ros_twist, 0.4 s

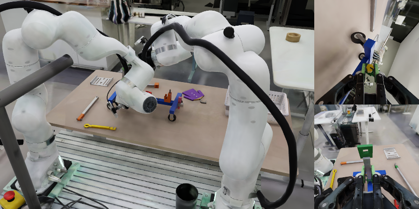R 418 177 219, 1 91 -42, 100 -1 1, 14. L 377 197 86, 65 67 -35, 0 46 89, 19. Camera -731 -326 829, 80 24 -55, 29 -96 0

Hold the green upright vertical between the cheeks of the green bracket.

right_twist: {linear: {x: 0.000, y: 0.000, z: 0.000}, angular: {x: 0.00, y: 0.00, z: 0.00}}
right_gripper: {position: 0.000}
left_twist: {linear: {x: 0.023, y: -0.002, z: 0.000}, angular: {x: 0.00, y: 0.00, z: 0.00}}
left_gripper: {position: 0.000}
